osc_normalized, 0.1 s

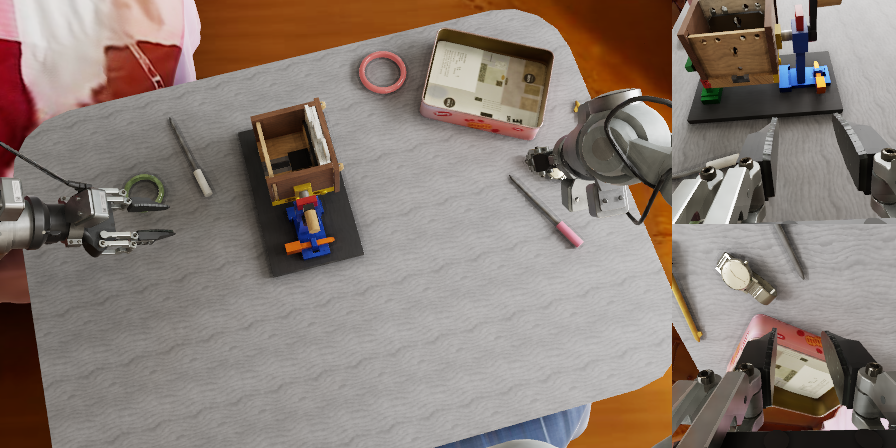R 491 -360 161, 39 -1 -92, 2 100 0, 32. L 524 200 200, 0 -82 -57, -100 1 0, 35. Camera 106 63 1254, 31 -9 -95, -26 -97 0

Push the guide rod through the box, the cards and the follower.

[0.000, -0.060, -0.017, -0.005, -0.031, 0.017, 0.38, 0.000, 0.000, 0.000, 0.000, 0.000, 0.000, 0.31]
